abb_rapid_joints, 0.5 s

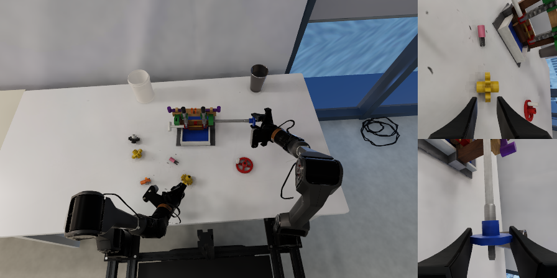R joints -7 100 -42 -62 -41 -37, 423 -237 137, 79 45 -42, 49 -3 87, 46. L joints -88 91 -16 -81 -49 -41, 175 84 63, 75 -28 -59, 34 -60 72, 25. Camera -124 -39 979, 49 0 -87, -5 -100 -3
T_ROB_R: MoveAbsJ [-6.7,100.2,-41.9,-62.3,-41.3,-37.4], vmax, fine, tool0;
T_ROB_R: g_MoveTo 45.8;
T_ROB_L: MoveAbsJ [-87.8,90.7,-15.7,-80.9,-49.4,-41.2], vmax, fine, tool0;
T_ROB_L: g_MoveTo 24.6;

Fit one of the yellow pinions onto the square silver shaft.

T_ROB_R: g_MoveTo 0.0;
T_ROB_L: MoveAbsJ [-78.6,98.9,-18.1,-66.3,-48.4,-50.4], vmax, fine, tool0;
T_ROB_L: g_MoveTo 24.9;
